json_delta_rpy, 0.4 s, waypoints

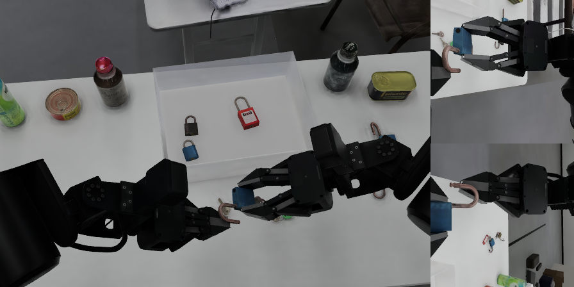R 387 -28 235, 2 90 -44, 100 -3 0, 35. L 345 28 241, -2 -82 -57, -100 2 0, 0. Camera 142 55 870, 48 -5 -88, -11 -99 0

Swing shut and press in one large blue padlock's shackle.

{"right": {"position": {"x": 0.0, "y": 0.0, "z": -0.1}, "grip": 0.21}, "left": {"position": {"x": 29.0, "y": -22.5, "z": 32.2}, "rotation": {"roll": -0.4, "pitch": -0.7, "yaw": -0.1}}}
